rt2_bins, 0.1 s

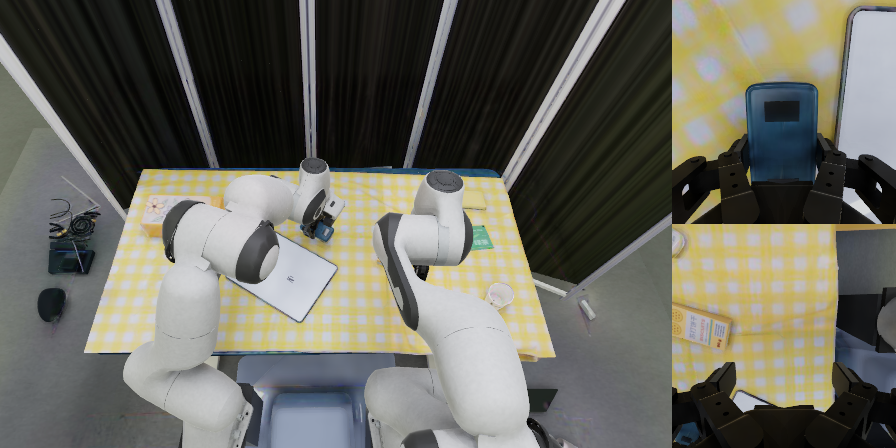R 323 -251 303, -3 -1 -100, -100 1 3, 85. L 560 19 57, 0 0 -100, -90 44 0, 52. Camera -152 -47 1243, 53 0 -85, 4 -100 2

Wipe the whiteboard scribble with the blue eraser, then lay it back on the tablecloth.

0 128 128 128 128 128 128 0 122 131 131 128 128 128 219
